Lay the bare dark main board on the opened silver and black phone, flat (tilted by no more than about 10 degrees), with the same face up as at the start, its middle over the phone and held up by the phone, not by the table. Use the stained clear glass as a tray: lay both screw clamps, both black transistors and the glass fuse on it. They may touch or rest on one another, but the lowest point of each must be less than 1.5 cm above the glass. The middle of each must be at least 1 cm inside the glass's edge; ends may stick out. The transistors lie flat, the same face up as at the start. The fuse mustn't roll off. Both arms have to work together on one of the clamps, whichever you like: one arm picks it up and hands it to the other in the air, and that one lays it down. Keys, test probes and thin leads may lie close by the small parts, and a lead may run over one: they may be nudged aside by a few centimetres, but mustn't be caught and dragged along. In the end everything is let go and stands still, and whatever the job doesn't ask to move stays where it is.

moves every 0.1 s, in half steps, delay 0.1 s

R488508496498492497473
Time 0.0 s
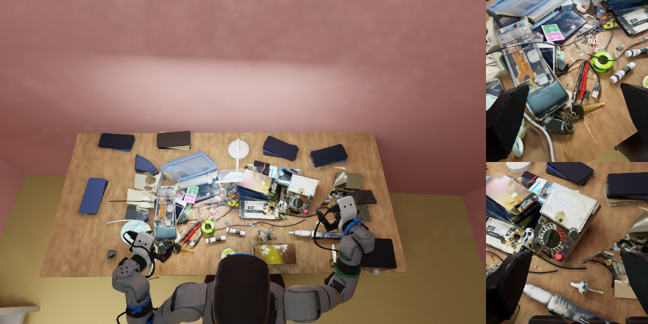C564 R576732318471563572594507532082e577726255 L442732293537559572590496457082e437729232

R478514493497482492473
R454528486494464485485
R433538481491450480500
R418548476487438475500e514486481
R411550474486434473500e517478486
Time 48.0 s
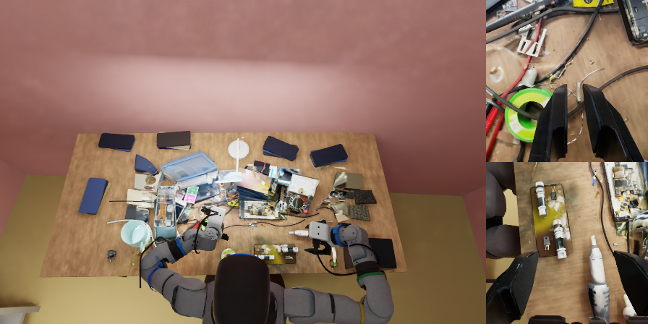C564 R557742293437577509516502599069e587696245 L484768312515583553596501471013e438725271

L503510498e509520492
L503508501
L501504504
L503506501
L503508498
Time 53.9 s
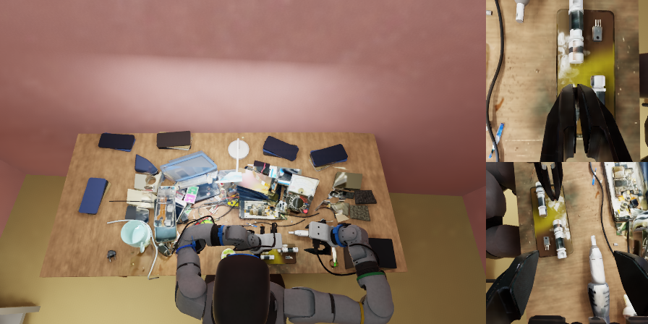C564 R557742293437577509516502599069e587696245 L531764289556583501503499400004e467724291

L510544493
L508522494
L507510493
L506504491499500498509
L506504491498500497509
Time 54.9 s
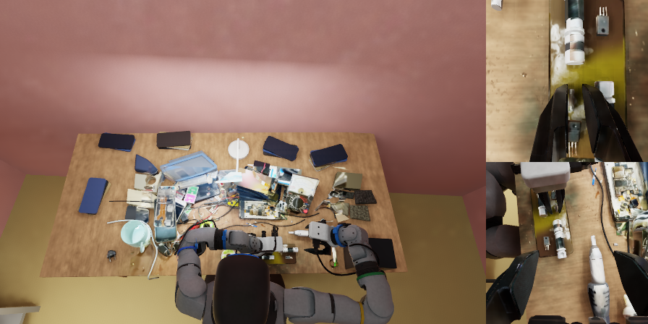C564 R557742293437577509516502599069e587696245 L532771288556583501503499400012e468727289

hold
hold
hold
L499474498
L500450500
L485422506499502498540
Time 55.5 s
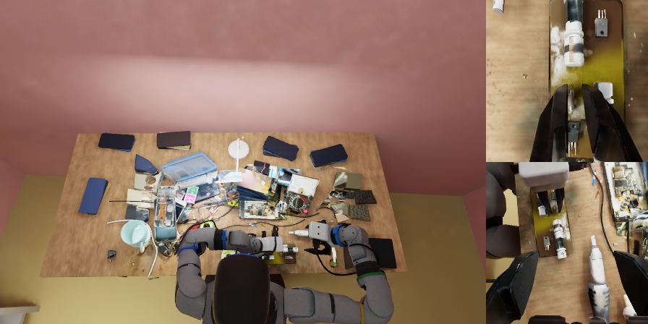C564 R557742293437577509516502599069e587696245 L533770288557582501503499400012e467726289

L468406517501500497540
L441406527500500493540
L422414535499500491524
L419420537501502487511
L430422532500502486500
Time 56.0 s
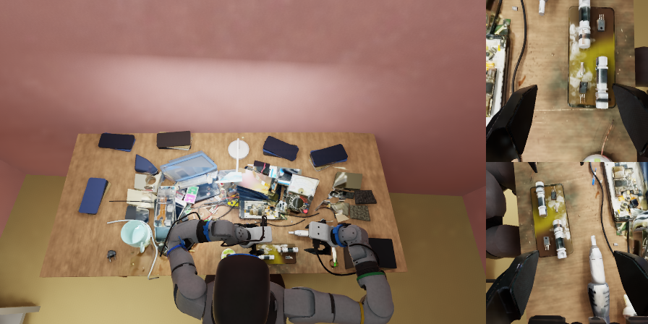C564 R557742293437577509516502599069e587696245 L521753293559581501504498400068e457718291

L453438527504502488500
L470452523505502489500
L489472515503502493500
L496482515
L501488512
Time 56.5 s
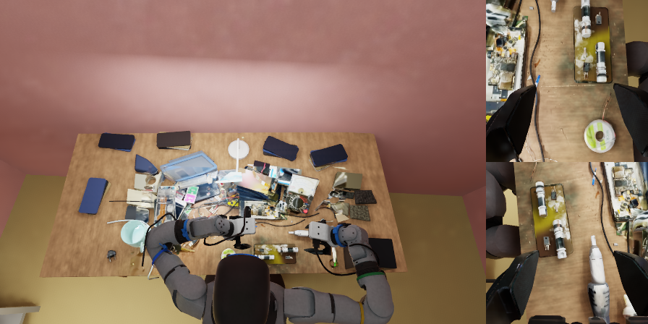C564 R557742293437577509516502599069e587696245 L512744296564577499502497400069e445710287

L501490512
L501492512504496499500
L499492513504496499500
L498494508
L498496504
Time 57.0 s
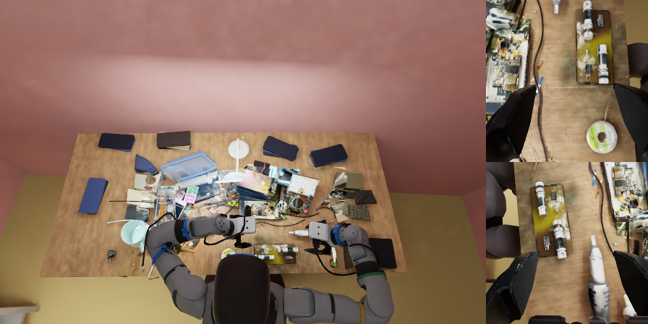C564 R557742293437577509516502599069e587696245 L512743297565576500502498400069e445710288

hold
hold
hold
hold
hold
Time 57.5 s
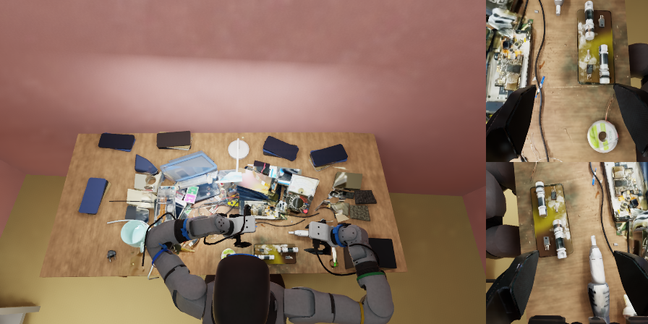C564 R557742293437577509516502599069e587696245 L512742298565576501503498400069e445709288

hold
hold
hold
hold
hold
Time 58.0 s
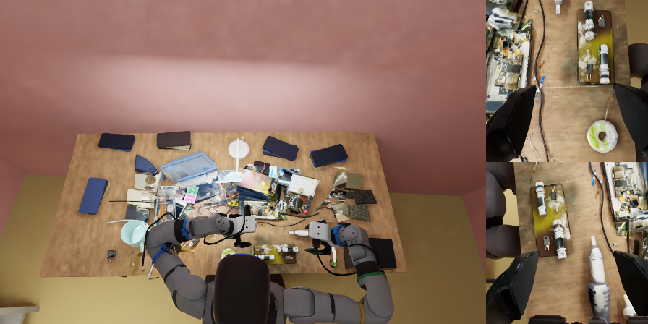C564 R557742293437577509516502599069e587696245 L512742298565576500503498400069e445709288

hold
hold
hold
hold
hold
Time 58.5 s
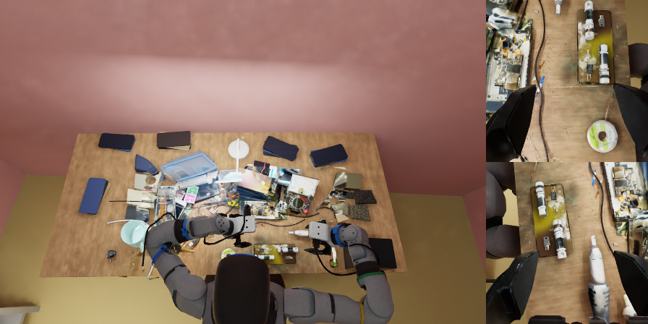C564 R557742293437577509516502599069e587696245 L512742298565576500503498400069e445709288

done
